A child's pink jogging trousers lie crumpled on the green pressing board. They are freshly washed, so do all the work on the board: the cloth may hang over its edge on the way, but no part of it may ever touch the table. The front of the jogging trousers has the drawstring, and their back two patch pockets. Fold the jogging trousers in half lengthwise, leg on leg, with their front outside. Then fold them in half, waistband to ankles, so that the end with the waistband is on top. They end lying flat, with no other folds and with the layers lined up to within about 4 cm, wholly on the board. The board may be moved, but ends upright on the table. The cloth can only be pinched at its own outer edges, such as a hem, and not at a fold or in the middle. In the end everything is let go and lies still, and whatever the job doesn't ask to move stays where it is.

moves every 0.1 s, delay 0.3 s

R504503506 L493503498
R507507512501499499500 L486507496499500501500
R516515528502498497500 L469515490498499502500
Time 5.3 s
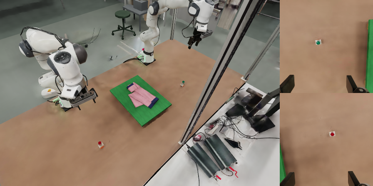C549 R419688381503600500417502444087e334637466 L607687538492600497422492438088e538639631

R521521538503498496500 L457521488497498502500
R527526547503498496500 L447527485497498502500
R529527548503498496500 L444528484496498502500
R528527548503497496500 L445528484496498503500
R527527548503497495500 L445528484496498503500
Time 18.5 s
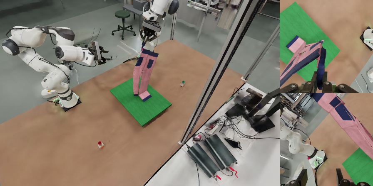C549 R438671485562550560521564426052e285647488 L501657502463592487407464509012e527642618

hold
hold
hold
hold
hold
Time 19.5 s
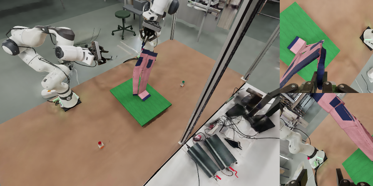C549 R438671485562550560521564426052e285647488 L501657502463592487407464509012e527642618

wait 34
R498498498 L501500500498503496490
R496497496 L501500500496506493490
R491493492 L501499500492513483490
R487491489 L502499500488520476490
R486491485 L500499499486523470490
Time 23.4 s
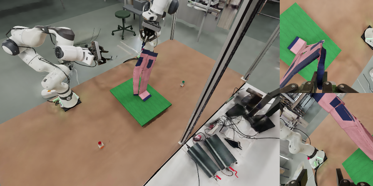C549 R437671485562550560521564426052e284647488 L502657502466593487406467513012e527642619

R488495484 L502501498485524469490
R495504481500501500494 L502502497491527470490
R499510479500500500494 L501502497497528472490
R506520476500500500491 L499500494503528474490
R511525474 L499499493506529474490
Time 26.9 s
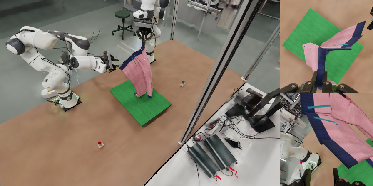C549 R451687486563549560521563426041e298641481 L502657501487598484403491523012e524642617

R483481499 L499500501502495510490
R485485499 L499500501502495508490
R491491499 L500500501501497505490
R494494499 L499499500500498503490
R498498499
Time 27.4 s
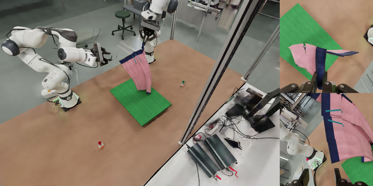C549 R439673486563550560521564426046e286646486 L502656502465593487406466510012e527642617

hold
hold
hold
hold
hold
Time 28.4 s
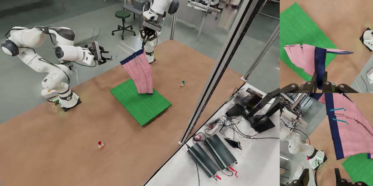C549 R438671485563550560521564426046e284647486 L502656502463592487407464508012e528642619

hold
hold
hold
hold
hold
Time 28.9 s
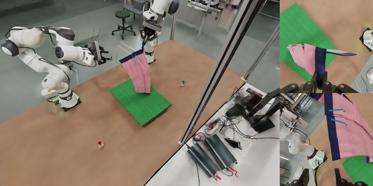C549 R438671485563550560521564426046e284647486 L502656502463592486407464508012e528642619

hold
hold
hold
hold
hold
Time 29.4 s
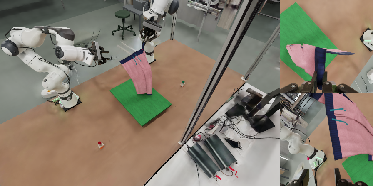C549 R438671485563550560521564426046e284647486 L502656502463592486407464508012e528642619

hold
hold
hold
hold
hold
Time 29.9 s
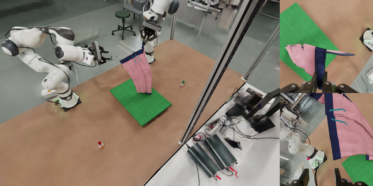C549 R438671485563550560521564426046e284647486 L502656502463592486407464508012e528642619

hold
hold
hold
hold
hold
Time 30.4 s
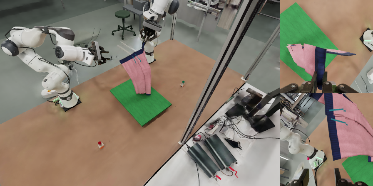C549 R438671485563550560521564426046e284647486 L502656502463592486407464508012e528642619

hold
hold
hold
hold
hold
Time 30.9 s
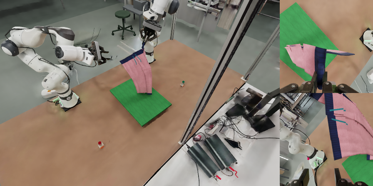C549 R438671485563550560521564426046e284647486 L502656502463592486407464508012e528642619

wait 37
R505504502501497499500
R510508503502495498500
R524519505505488496500
R534526505506483495500
R540529508507482495500
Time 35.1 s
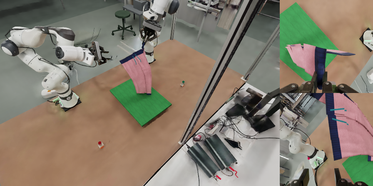C549 R438672486562549562523564426046e287646485 L502656502463592486407464508012e528642619

R538526511507483495500
R525514516504490496500
R517510514501497498500
R510505517
R510507519
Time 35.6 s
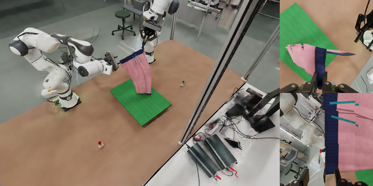C549 R454686491546537581545568443046e311637474 L502656502463592486407464508012e528642619

R509508513
R507505508
R503501502
R502500501
R502501501500500500460
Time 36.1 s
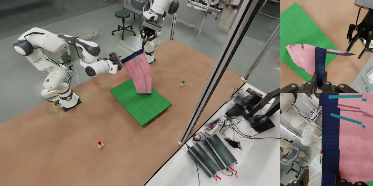C549 R460690499545537581547568443046e317637473 L502656502463592486407464508012e528642619

R502501501500500500460
R501501500500500500460
R501500500500500500466
R501500500500500500476
R501500500500500500485
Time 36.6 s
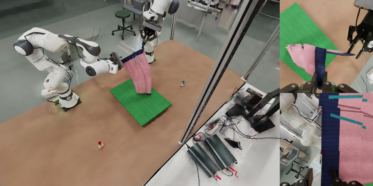C549 R460690499545537581547568443028e317636473 L502656502463592486407464508012e528642619

R500500500500500500486
R500500500500500500486
hold
hold
hold
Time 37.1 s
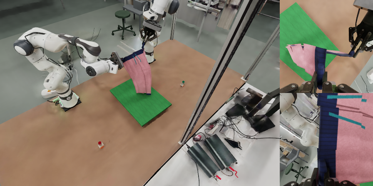C549 R460690499545537581547568443014e318636473 L502656502463592486407464508012e528642619

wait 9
R500496498502500504490 L500501502501500500490
R500492495504500507490 L500501504
R500482489507499516490 L499500508504500501490
R500475485510499523490 L498500511505499501490
R500468482512498527490 L498500513506499501490
R500468482514498528490 L497500513505499501490
R500468481514498529490 L497499514506499502490
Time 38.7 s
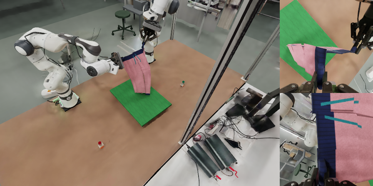C549 R460685497540537584534580449014e321636472 L501657504463592489407463506012e528642619

R501467481513498529490 L498499514506499502490
R501465482514498529490 L500500514506499501490
R501466482514499529490 L500500513506499501490
R507476491510501521490 L504500514506496501490
R513483502505503513490 L508499515506493501490
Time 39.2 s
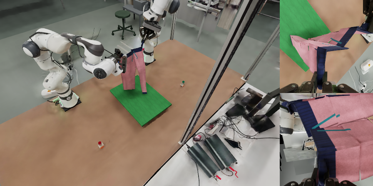C549 R460666487518529594481595475014e337638468 L500657512461592499408461500012e528642619

R520492517500506507490 L513499517505490500490
R525496522498507502490 L513498518504489499490
R531497531496509498490 L510497515501488498490
R535496536494511496490 L506496512499488497490
R538495539493512495490 L503496512498488497490
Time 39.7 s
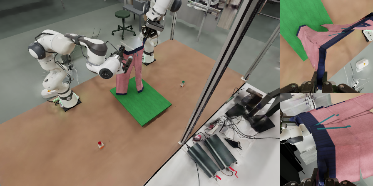C549 R468659489519525595459590484014e344639467 L505656520460592502409461483012e526640624

R536496538493511495490 L503495513498488497490
R535499534492513495490 L505496512497486497490
R533499532490516494490 L505497511495484497490
R528497530490516494490 L504499511494485497490
R525498528491515494490 L504499512495486497490
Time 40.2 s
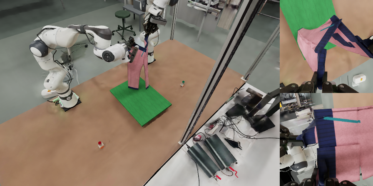C549 R485657507538532587463591482014e342638472 L507654525466594492413465465012e519637637

R524502520492512496490 L504500509496489498490
R521501519493511496490 L504499507496491498490
R516499515495508497490 L503499506497492499490
R513499512496507498490 L501498505498493499490
R509500506497504499490 L501499503499496500490
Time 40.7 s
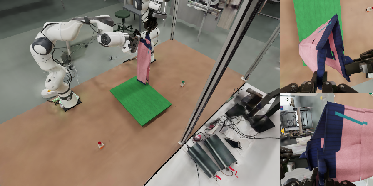C549 R499656522562540568468592476014e340638477 L510653531475594477422466447012e508636652

R507499504498503499490 L502500501
R503500501
hold
hold
hold
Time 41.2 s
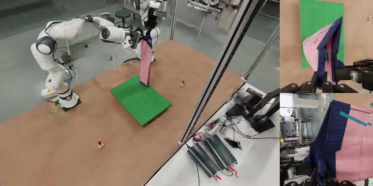C549 R504656527569541559469591473014e342638479 L511653532479594473427466441012e504637657

hold
hold
hold
hold
hold
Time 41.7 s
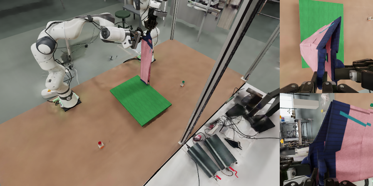C549 R504656526569541559469591473014e342638479 L511652532479594472426466441012e504637657

hold
hold
hold
hold
hold
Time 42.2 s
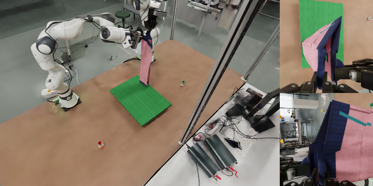C549 R504656526569541559469591473014e342638479 L510652532478594472426466442012e504637657

hold
hold
hold
hold
hold
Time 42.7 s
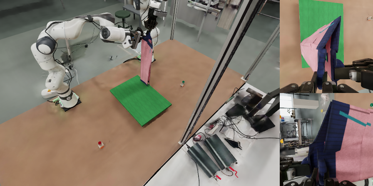C549 R504656526569541559469591473014e342638479 L510652532478594472426466442012e504637657

hold
hold
hold
hold
hold
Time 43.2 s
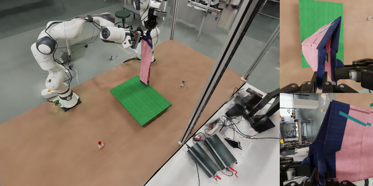C549 R504656526569541559469591473014e342638479 L510652532478594472426466442012e504637657

hold
hold
hold
hold
hold
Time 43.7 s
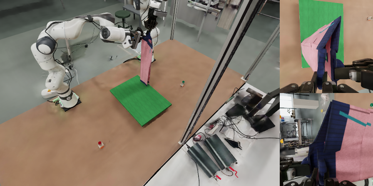C549 R504656526569541559469591473014e342638479 L510652532478594472426466442012e504637657

hold
hold
hold
hold
hold
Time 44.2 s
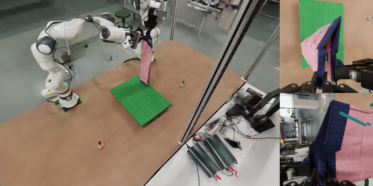C549 R504656526569541559469591473014e342638479 L510652532478594472426466442012e504637657

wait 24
R501499501503500497490 L499500501500499499490
R502498501505500495490 L497500502
R503499502508500490490 L495501503
R503498503511500487490 L494502503
R502499502510500488490 L495503502
R502499500507500491490 L495502501
R501498500503500496490 L498501501
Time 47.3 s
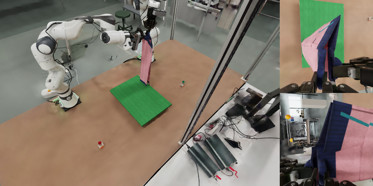C549 R505655528573526563480597484013e342638480 L509652533480594473426467441012e503638658

hold
hold
hold
hold
hold
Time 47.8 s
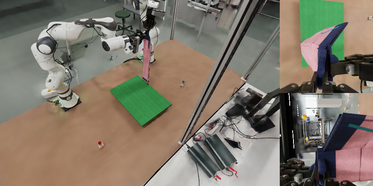C549 R506655528574516565487599490013e342638480 L508653534480594473426467441012e503638658

hold
hold
hold
hold
hold
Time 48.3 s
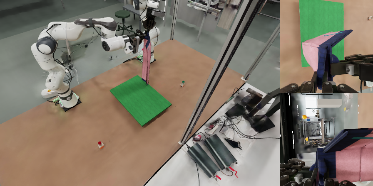C549 R506655528575516564487599490013e342638480 L508653534479594472427466441012e502638659

hold
hold
hold
R494502497502500497490 L495503495499499500490
R489505493503500495490 L490506491498499500490
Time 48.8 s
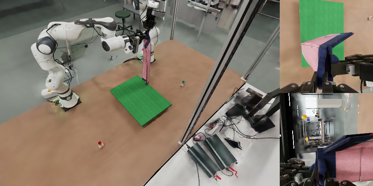C549 R506655528575517564487599490013e342638479 L508653534479594472427466441012e502638659

R483510488503500496490 L484511487
R482511485 L482512486
R478512483 L479513482
R476513481 L477513479
R472518478 L474518477
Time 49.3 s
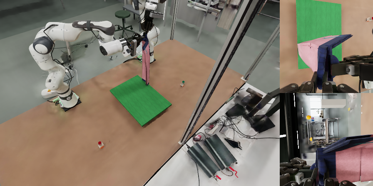C549 R501658524575512565491599493013e337637479 L503656530480593470427465441012e501638658

R471521477 L472522476
R468528475499500500490 L469529473
R467533473 L468534471500500501490
R465537472498500501490 L466538470
R464538471498499502490 L466540469499500501490
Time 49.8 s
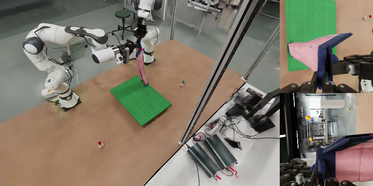C549 R486669511576512564490599492013e323636476 L488667518480593470427465441012e503637652

R462538471497499503490 L463540468
R461538470497499503490 L463540467498500501490
R461538469497500503490 L463539467
R461538468498500502490 L463539466499500502490
R464539471498499502490 L464540468
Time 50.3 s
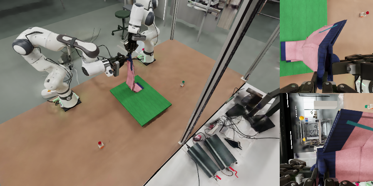C549 R469688497575518564486598488013e312637475 L472686503478593469428463442012e509637641

R467541474497499503490 L467542469499500501490
R483524486 L482524483
R495505497 L494504494
R503493503 L503492501
R502498502 L500498501
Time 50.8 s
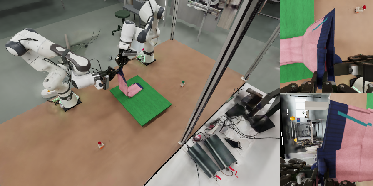C549 R451709482574525563480597484013e303639475 L455708488475592468428461443012e522642619

L499503500
hold
hold
hold
hold
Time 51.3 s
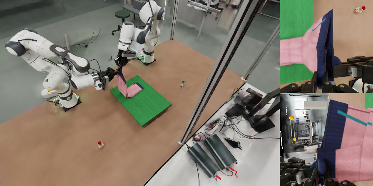C549 R451708482573525563481597484013e303639476 L454707488476592468428461442012e523642617

hold
hold
hold
hold
hold
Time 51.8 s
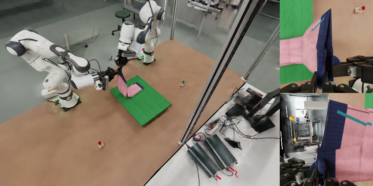C549 R451708482574525563481597484013e303639476 L454707488476592468428461442012e523642617

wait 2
R499505499498500503490 L499505500
R498510498495500506490 L498511499499500501490
R498522498488499514490 L497524498499501502490
R498529499483499520490 L498532498498501503490
R514533512484500520490 L513537511497500505490
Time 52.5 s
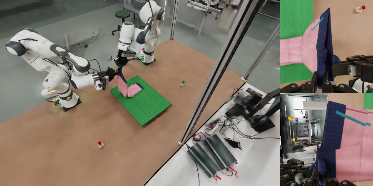C549 R451711481573530562477595480013e305639476 L454709488475592468428461442012e523642618

R528533524487500516490 L529536524495500505490
R538529534489499513490 L536528531494500505490
R524513518493500508490 L522516522496499503490
R522507517494500507490 L517509520496500504490
R512503509496500504490 L511506514496501504490
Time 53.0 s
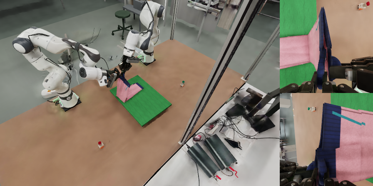C549 R460728490557565550451576457013e315637479 L463727495469588464431453445012e519640625

R526514523493500508490 L529520524495500505490
R532520528491500510490 L534526530493500507490
R539528533487500514490 L541536535492500508490
R538532529487500514490 L538538534491500508490
R531535522487500514490 L532539529490501510490
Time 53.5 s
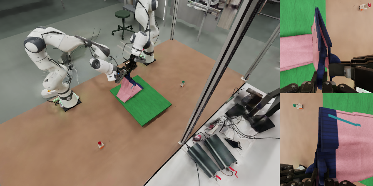C549 R469732498549575544444566450013e330637479 L471732504462583459435444449012e507637640

R529535521487500514490 L533542526489501511490
R526539520486501515490 L530546524489501512490
R525540517486501515490 L528548521489501512490
R521536512488500511490 L523543515491500509490
R517531509491500508490 L518537511493500506490
